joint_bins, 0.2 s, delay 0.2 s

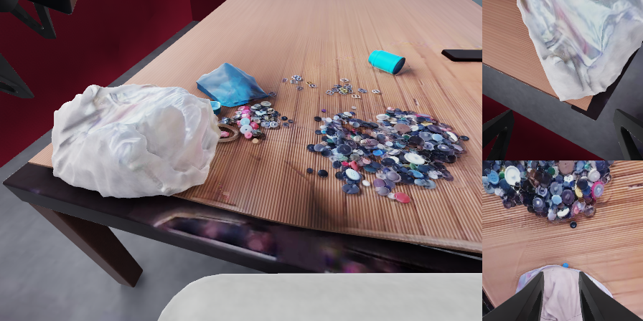R joints -115 71 -83 -91 13 37 -99, 409 -357 200, 1 0 -100, 91 -42 1, 30. L joints -104 109 -69 -132 14 16 -77, 350 311 199, 40 -1 -92, -92 1 -40, 89. Torso joints 200. Base. Camera 62 60 317, 70 0 -71, 0 -100 0

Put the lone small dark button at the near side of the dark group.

136 133 126 123 130 116 140 85 128 128 128 128 128 128 128 253 128 128 128 128
